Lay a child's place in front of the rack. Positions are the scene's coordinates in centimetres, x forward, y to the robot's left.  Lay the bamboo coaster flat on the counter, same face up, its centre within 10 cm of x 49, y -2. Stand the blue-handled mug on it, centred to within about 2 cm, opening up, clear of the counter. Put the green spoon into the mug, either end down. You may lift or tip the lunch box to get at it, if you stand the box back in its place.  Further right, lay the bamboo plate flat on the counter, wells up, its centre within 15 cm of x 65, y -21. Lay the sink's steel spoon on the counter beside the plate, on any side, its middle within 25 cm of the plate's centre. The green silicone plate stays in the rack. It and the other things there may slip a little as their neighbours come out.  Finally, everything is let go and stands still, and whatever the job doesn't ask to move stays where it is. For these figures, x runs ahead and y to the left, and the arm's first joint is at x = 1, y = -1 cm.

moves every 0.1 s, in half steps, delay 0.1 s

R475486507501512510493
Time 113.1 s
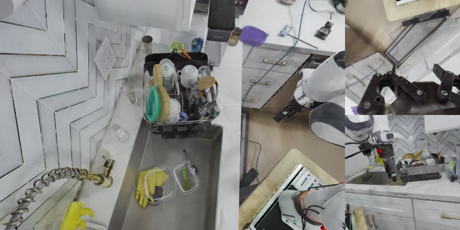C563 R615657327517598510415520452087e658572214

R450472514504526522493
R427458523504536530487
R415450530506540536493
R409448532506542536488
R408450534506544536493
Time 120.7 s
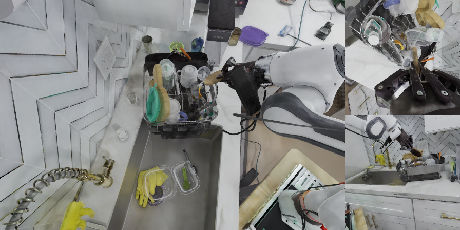C563 R544629353453574548446433551010e641566229

R497470505
R499480502
R498492501
hold
hold
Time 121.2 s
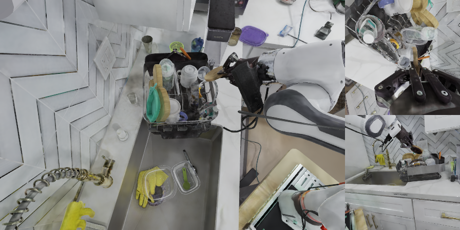C563 R544625354452572550447431550010e642566228

R499504498
hold
hold
hold
hold
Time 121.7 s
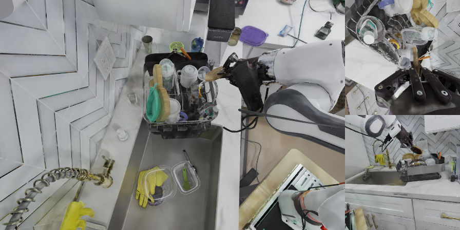C563 R544625354452573549448431551010e643566228

R523518493504490505490
R546532487505482511490
R567546481508476514490
R580554475513474517490
R584556468516472518490
R583556464516472518490
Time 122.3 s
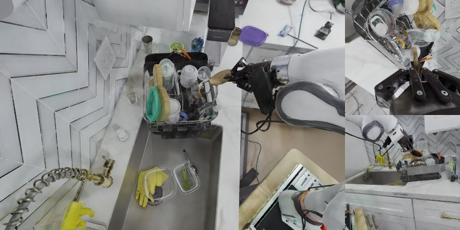C563 R552631353441568543448427544010e652566231

R580560459516472520490
R575562458516470520490
R567562456516472518490
R558568455514470521490
R550572455515470523490
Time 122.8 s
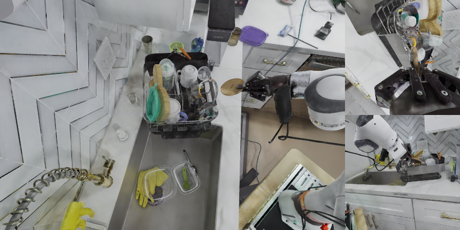C563 R566642349426557535451418530010e674571237

R538568458514474521490
R523574458514474521490
R513578457514474521490e604582566
R506578461514476519490e587578567
R500584465511478518490
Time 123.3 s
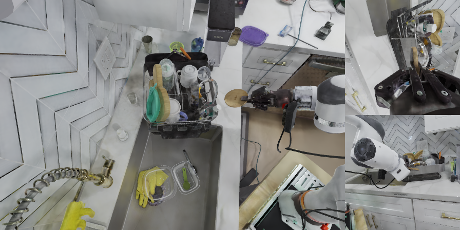C563 R574656344414545525458411517010e693582247

R497586468511478518490
R496592470511478516490
R493566477508484512490
R493568483507490509490
R493574491505494505490
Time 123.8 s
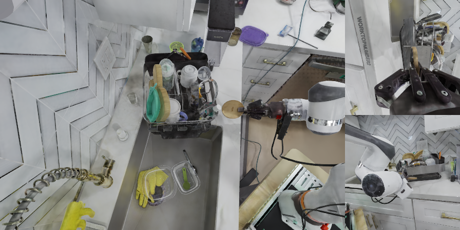C563 R574671339408536516465407509010e703593259

R496576495506496500490
R496566501e518550557
R498554507
R498536509503502497490
R501526510503504495490
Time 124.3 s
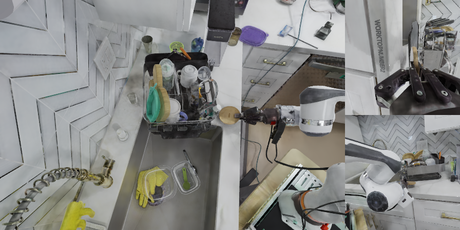C563 R573681337406532513468405506010e707600267

R503520510503504495535
R505518509505504495535
R504518507505502495534
R504518507504502493525e501510512
R502514506503502495517
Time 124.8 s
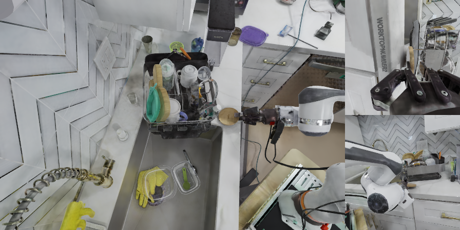C563 R573682338407533515468405506032e707602268

R501510504501502496508
R501506502
hold
hold
hold
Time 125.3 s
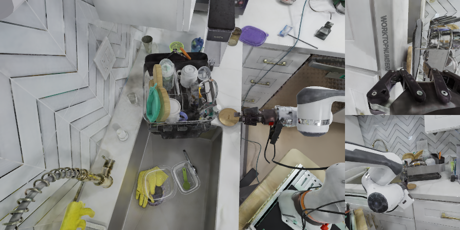C563 R573684338407534516466406506045e707603270

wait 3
R504502499498500486500
R506504498496500470500
R510506497492498457500e383352467
R512512492489498445500e340320449
R518526489486498435500
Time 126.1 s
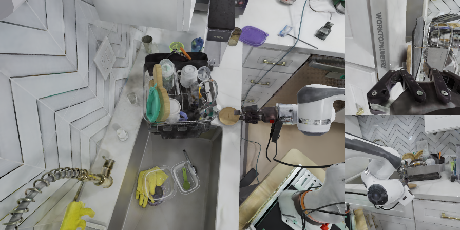C563 R573681340410541517459409506045e702597267

R520540482485496432500
R525534478482496436500
R533524476482496443500
R545480477482498457500
R556440476484500473500
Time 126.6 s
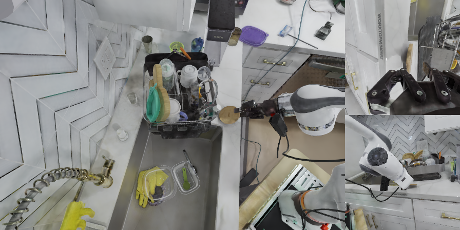C563 R575677340427567516433426507045e679574252

R557402475485502485500
R553380473487502491500
R537414469488500495500
R522460467488500495500
R509506466486500494500
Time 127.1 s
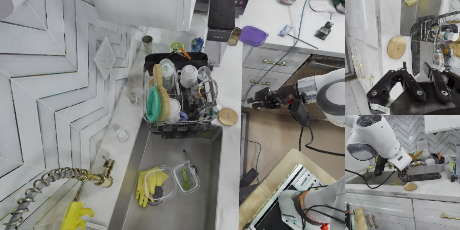C563 R583656341432571516429430508045e676573231

R503530466485498492500
R501538468485498490500
R501538468485498490500
R504534476487500491500
R504524486492500494500
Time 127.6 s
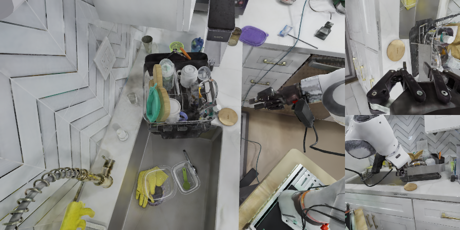C563 R583656338432573513428431510045e677574229

R505514495
R504504499
hold
hold
R499496502
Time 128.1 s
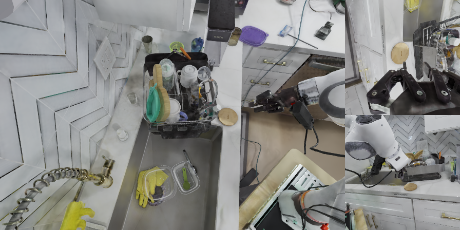C563 R584659337434575511426433512045e675573229

R498496501
R498496501
R498496501
R498496501
R498496501
R498496501
R499496502e500500500
R497492505506496498500e498498501
R494488508511490495500e494496502
R491486513519482493500e488494503
R488482518526474489500e481490507
R486480523531466485500e474486510
R482480526536460480500e466484514
R480480531541454476500e457480518
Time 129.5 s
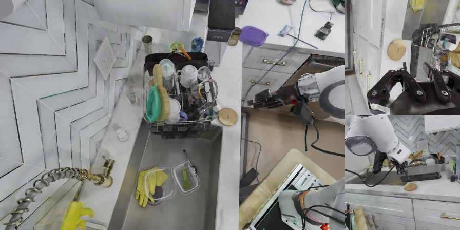C563 R581654338436576513423437493045e674572228

R474480534544448473500e450476520
R469478536548442470500e444474524
R462476536549436467500e439474526
R454476536552430464500e435474529
R448474536554424464500e434476531
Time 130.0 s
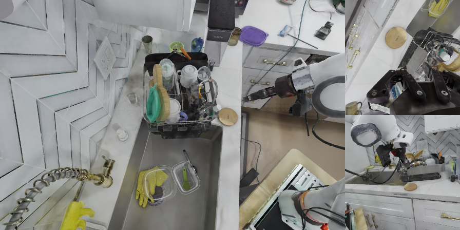C563 R575648342444581516424458450045e668570230

R439474534554420462500e431476534
R432474532554416462500e429478535
R425474527553412460500e427480535
R418474525555410460500e427482537
R410476521553408460500e428484539
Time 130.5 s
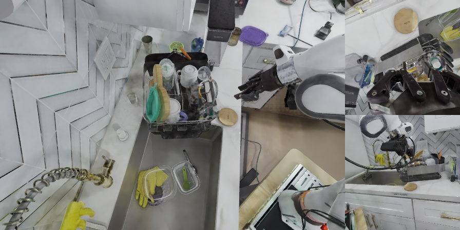C563 R563641344453586520457498410045e659567233

R405476516551406461500e428486539
R399478512549404459500e428488541
R396480507549402459500e428490541
R393482503547402462500e431492542
R391484497544404463500e433494542
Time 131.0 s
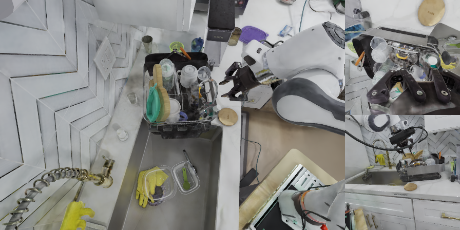C563 R545635343462589525518534408045e648565238

R390486494542404465500e435496541
R391486489540406466500e437498541
R392486487537410469500e441500540
R396488484535414469500e442502539
R399490481532418472500e446504538
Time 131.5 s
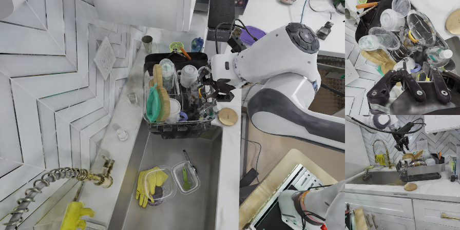C563 R526631338465589529571545446045e639564242

R403490480530422475500e450504537
R409492480527426478500e454504536
R415492480526432480500e458506535
R422494481522438481500e461506532
R431496482518446484500e463506531
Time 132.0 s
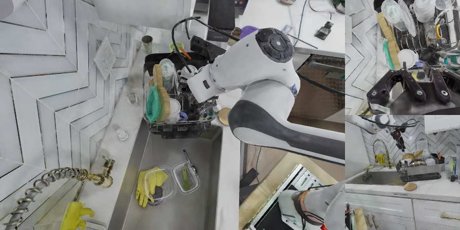C563 R511629332465589530592538494045e633565246

R437496484515452487500e468506528
R447498488511460488500e472506527
R459500493510468491500e475504524
R468502497507478494500e481504520
R477504500503486497500e484504517
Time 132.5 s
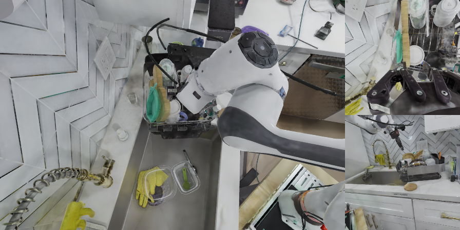C563 R503627328464588530593531521045e629565248

R482504501499490498500
R484506500498494499500
R484506500498494499500
R484506500
R485506500
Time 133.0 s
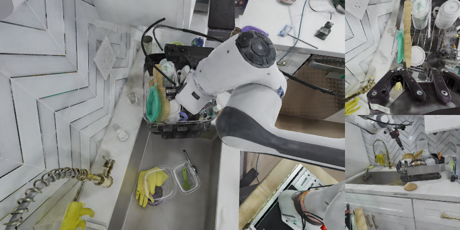C563 R502627329464588530593529524045e629565249

R487506499
R489504499
R493502496
R496500495
R499500496
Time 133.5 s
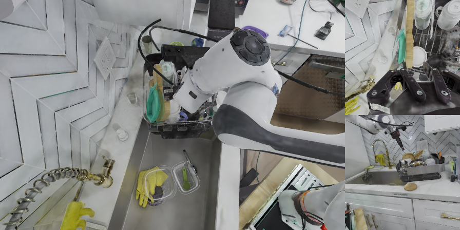C563 R500628329464589529592529525045e627566251

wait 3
R493516504
R484532511501502502500
R475546515
R468552519
R470540519503504503500
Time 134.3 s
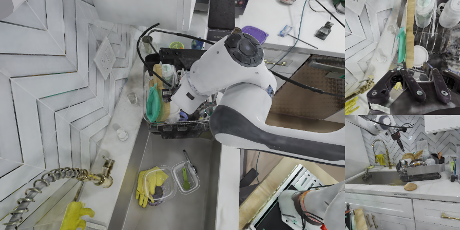C563 R499632329465590527592529525045e626566252

R472534518504504505500
R474526518505504505500
R480516516505504505500
R479514514505504505500
R479514514505504505500
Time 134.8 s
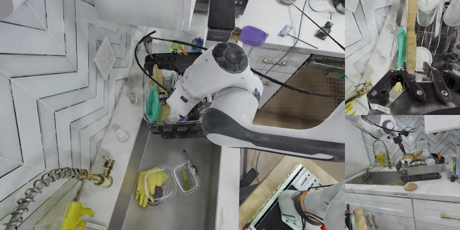C563 R496638331465590527593528525045e623567256

R479514514505504505500
R479516514505504505500
R479516514505504505500
R479516514505504505500
R481514514504504505500
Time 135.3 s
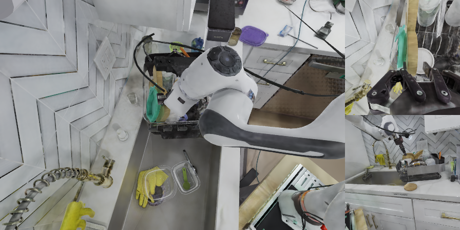C563 R495642332466590527593528525045e621568258

R482508511504504507500
R486502510506502507500
R488498508505502505500
R490498507505504505500
R491498507505504505500
